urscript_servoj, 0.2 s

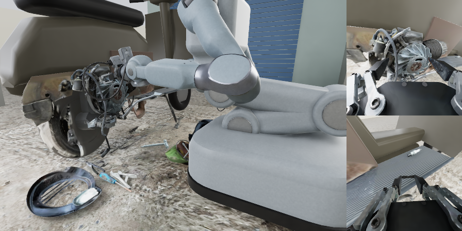R joints -74 47 28 115 68 -26 55, 496 -461 349, 72 -42 -55, -50 -86 0, 37. L joints 103 -61 -49 -132 -43 16 10, 428 232 472, 92 -34 -17, -30 -93 20, 101. Camera -317 909 551, 49 -83 -26, -86 -51 -1
servoj([-1.2927, 0.8186, 0.4940, 2.0127, 1.1860, -0.4570, 0.9657]) # right
rq_move(163) # right
servoj([1.8009, -1.0681, -0.8499, -2.3083, -0.7453, 0.2722, 0.1790]) # left
rq_move(1) # left

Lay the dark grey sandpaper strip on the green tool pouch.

servoj([-1.5348, 0.7105, 0.5737, 2.1724, 1.1600, -0.4211, 0.8097]) # right
rq_move(191) # right
rq_move(0) # left
